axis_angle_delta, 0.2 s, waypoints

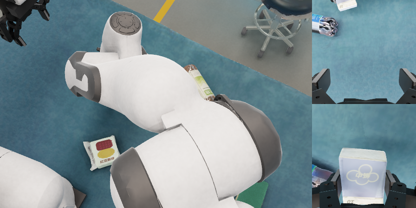R 379 262 87, -5 23 -97, -98 -21 0, 48. L 338 433 289, -1 -13 -99, -100 9 0, 85. Camera 30 -77 1008, 35 18 -92, 46 -89 0

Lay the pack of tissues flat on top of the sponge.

right position: -1.2 -5.8 0.9; rotation: 0.01 0.03 1.00 8.7; gripper: 0.8
left position: 0.1 0.0 0.1
